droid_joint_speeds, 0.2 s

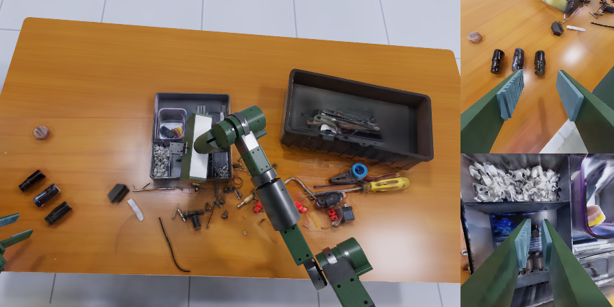R joints 145 -95 -116 -56 29 88 -56, 602 -42 31, 23 31 -92, 97 -15 19, 14. L joints -88 -64 102 -135 -41 83 15, 429 318 94, 43 -51 -75, -76 -65 0, 43. Camera 242 -58 918, 37 -12 -92, -9 -99 9

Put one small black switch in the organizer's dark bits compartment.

[0.00, 0.00, 0.00, 0.00, 0.00, 0.00, 0.00, 0.80, 0.00, 0.00, 0.00, 0.00, 0.00, 0.00, 0.00, 0.50]
